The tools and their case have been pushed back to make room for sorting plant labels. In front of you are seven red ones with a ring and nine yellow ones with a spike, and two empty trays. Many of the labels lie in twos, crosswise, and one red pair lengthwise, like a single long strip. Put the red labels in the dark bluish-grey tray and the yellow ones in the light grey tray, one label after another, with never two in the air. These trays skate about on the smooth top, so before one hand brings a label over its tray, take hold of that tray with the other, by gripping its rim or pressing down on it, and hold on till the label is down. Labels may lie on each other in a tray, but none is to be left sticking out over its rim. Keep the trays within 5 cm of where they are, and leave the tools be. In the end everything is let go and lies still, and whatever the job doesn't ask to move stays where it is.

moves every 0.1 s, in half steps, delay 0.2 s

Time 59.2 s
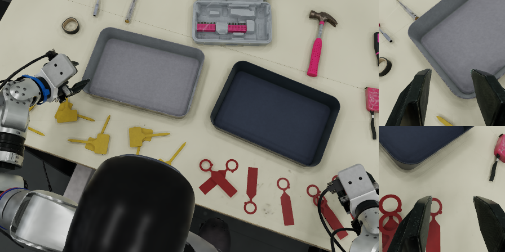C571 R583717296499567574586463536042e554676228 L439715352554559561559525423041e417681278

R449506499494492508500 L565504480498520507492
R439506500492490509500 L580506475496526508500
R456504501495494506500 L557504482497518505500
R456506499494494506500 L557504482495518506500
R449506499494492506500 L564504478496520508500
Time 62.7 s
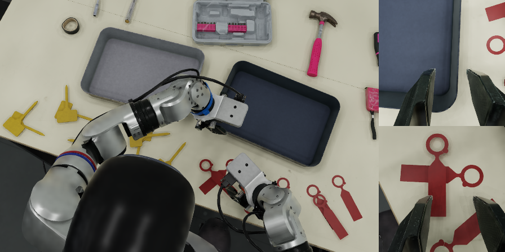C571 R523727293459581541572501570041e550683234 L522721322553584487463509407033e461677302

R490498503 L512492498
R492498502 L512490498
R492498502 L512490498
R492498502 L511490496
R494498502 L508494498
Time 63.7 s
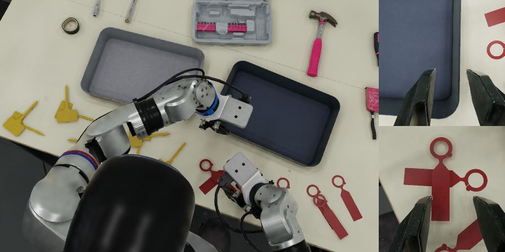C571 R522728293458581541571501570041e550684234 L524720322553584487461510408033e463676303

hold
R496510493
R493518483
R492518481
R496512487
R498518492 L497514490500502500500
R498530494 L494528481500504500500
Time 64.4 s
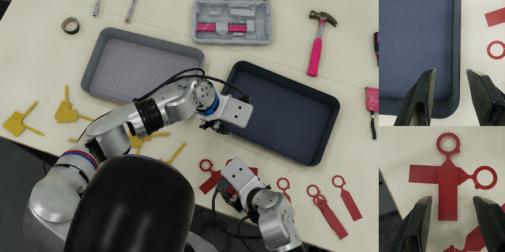C571 R521729291458581541571501571041e549684232 L524720322553584487461510408033e463676302

R501532496 L496544487
R503530495 L499552498
R503520495498500501460 L499540504500500500467
R501512496498500501460 L494524502499500503467
R501510489494500502474 L496510499498500501482
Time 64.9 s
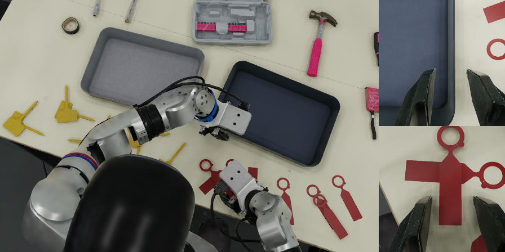C571 R520734291458580542571500571034e548685232 L524727320553584486459510409025e463678301

R501510489494500502478 L495506497
R501510489494500502478 L497506497
R501510489494502500478 L497506497
R501492489494502500490 L495506497
R501478489494502500490 L495506497
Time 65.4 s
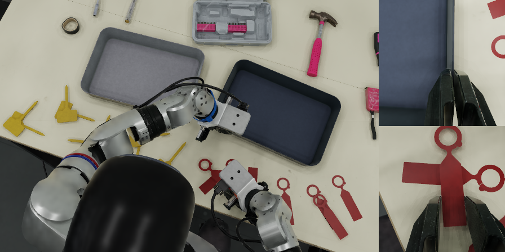C571 R520734292457580543570499571023e548685231 L524728321553584487459511409002e464678300

R500478494 L495506497
R500472506 L495506497
R501472510 L497506497
R502470512 L497504497
R502474512 L496506499
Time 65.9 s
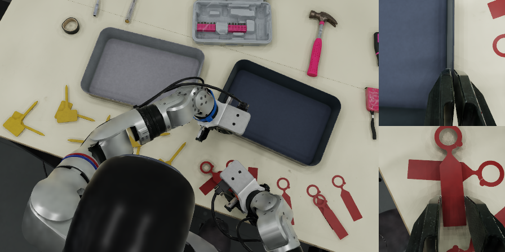C571 R521731290459582540571501570023e548684232 L524728321553584487459511409002e464678301

R502476512 L497504497
R502476512 L497504497
R501476510 L497504497
R501478510 L497504497
R500484508 L497504497
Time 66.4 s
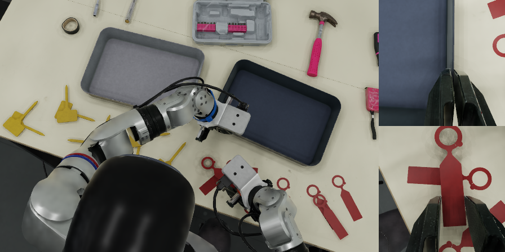C571 R521727292459582540571502570023e550684233 L524728321553584487459511409002e464678301

R500488506 L497504497
R500490506 L497504497
R500492506 L497504497
R502492506 L497504497
R500492506 L497504497
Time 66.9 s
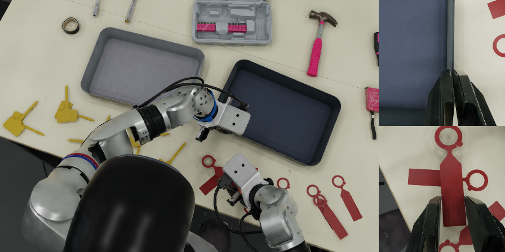C571 R522726292459582540571502570023e550684234 L524728321553584487459511409002e464678300

R500492506 L497504497
R499494504 L497504497
L497504497
L497504497
L497504497
L497504497
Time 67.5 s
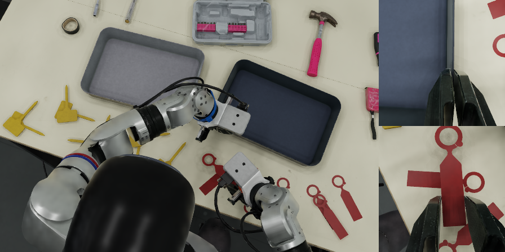C571 R522725293458581541571501570023e550683234 L524728321553584487459511409002e464678300

L497504497
R526490511500510500490 L499502498
R553480521500522500490 L500500500500500500498
R551484518498522501490
R557486522498526501490
R564486530498530501490
R569486533497530499490
R568492536496532501490
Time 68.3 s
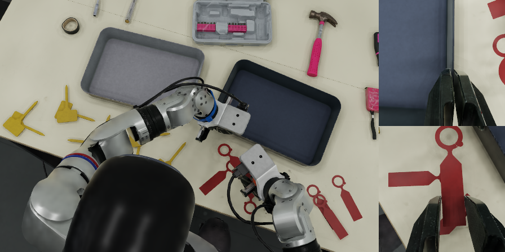C571 R530721297464581547579501561023e551683236 L524728321553584487459511409002e464678300

R569496541496534501490
R565498541498532501490
R562504544498532501490
R562510550498534501490
R557512549496532499490
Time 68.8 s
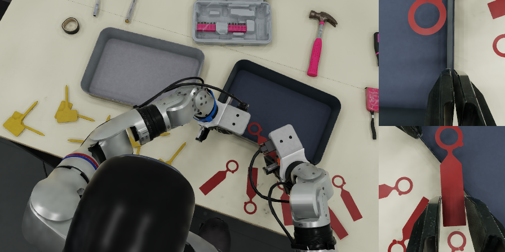C571 R543718307474581553590501543023e552682243 L524728321553584487459511409002e464678300

R551528549495532497490
R543538545495532497490
R536540541495528497490
R528538529496520495490
R517536522496514495490
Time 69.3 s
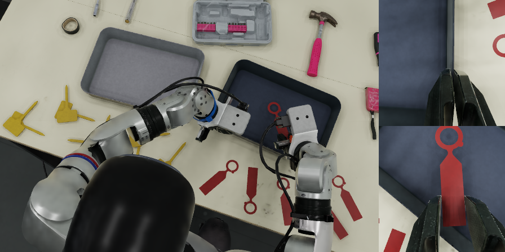C571 R552722319484581557598504522023e549684253 L524728321553584487459511409002e464678300

R509532516499510496490
R509524514499506496490
R508518512499506496490
R508514512501504496490
R504516511499504496490
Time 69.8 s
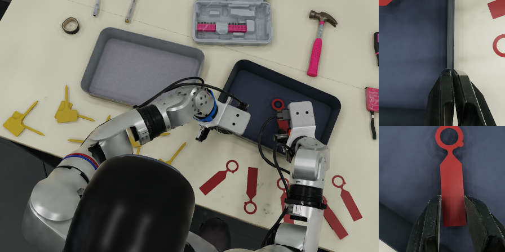C571 R554729323490581557599504513023e546685258 L524728321553584487459511409002e464678300

R505514511
R504514511499504496490
R505508509
R502504506501502496514
R506500505501500496514
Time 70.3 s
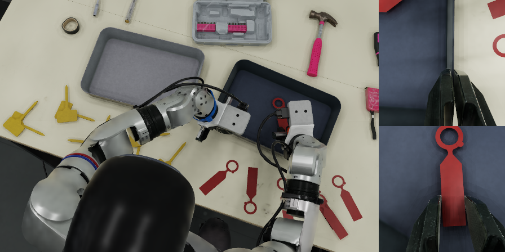C571 R554732325492582557599503510023e544686260 L524728321553584487459511409002e464678300

R503498503501500496511
hold
hold
hold
hold
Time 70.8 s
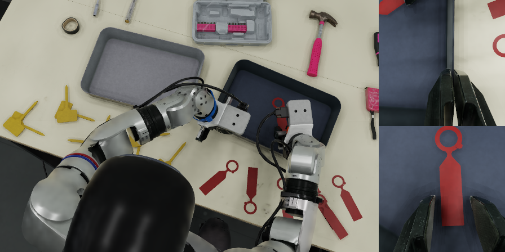C571 R554733325493581558600502509036e544686261 L524728321553584487459511409002e464678300

hold
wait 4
R507478489499492496500
R514456479498484494500
R512452471495470489500
R503462468493464490500
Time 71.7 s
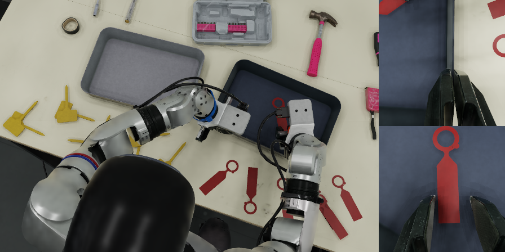C571 R555732325494582557600500510036e544686261 L524728321553584487459511409002e464678300

R495470464492460488505
R494474460492458488505
R487476458491458486500
R485478459493458485500
R481484458493458485500
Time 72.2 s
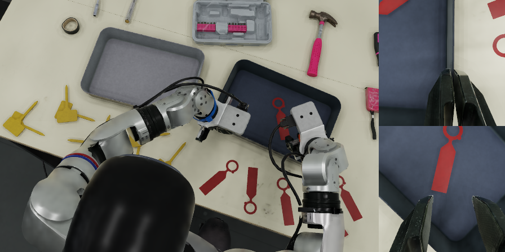C571 R558721317489585551592490538040e554679254 L524728321553584487459511409002e464678300

R479486458493460485500
R472488458493460485500
R471492459493460483500
R469494461495460483500
R470498463495460483500
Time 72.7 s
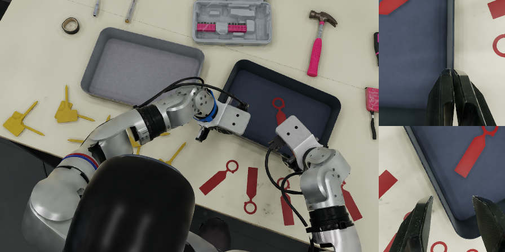C571 R554718309484589543576483563040e558673247 L524728321553584487459511409002e464678300

R468500466493460483500
R467500466493460483500
R465504467493460483500
R464504471495460483500
R465506473492462481500
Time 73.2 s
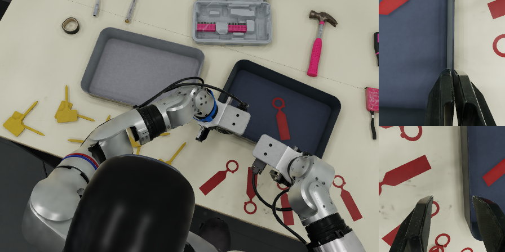C571 R545717300483593532546479586040e561669244 L524728321553584487459511409002e464678300

R465506473492462481500
R465510473492462481500
R466512473492462481500
R466514477492462481500
R462514478492462481500
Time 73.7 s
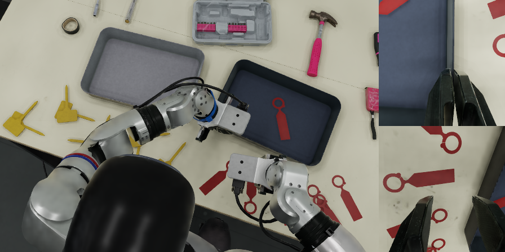C571 R536718295486596523514478597040e561667247 L524728321553584487459511409002e464678300

R462516480492462480500
R462518480492462480500
R464520484490462480500
R464522486490462480500
R465524488492462480500
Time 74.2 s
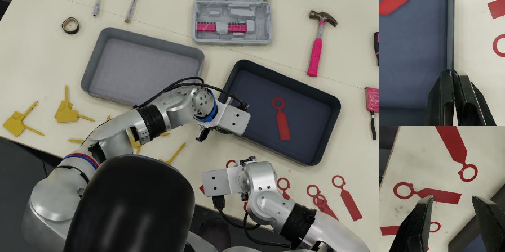C571 R526720292493598516479483596040e559669255 L524728321553584487459511409002e464678300

R470526490491464478500
R486518494493478485500e483496541
R489518497493480485500e483490541
R485520492492482488500
R478522490490480488500
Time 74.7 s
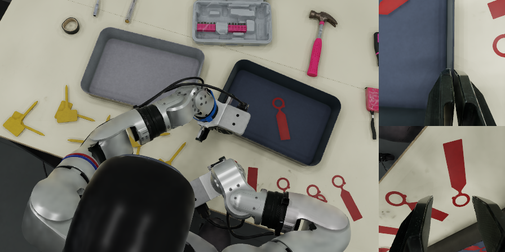C571 R518722292502599512451490587040e553672265 L524728321553584487459511409002e464678300

R494516494493490492500
R497512503498490492500e485488528
R495510504498490492500e484484530
R491514499495490491500
R491518492493492492500
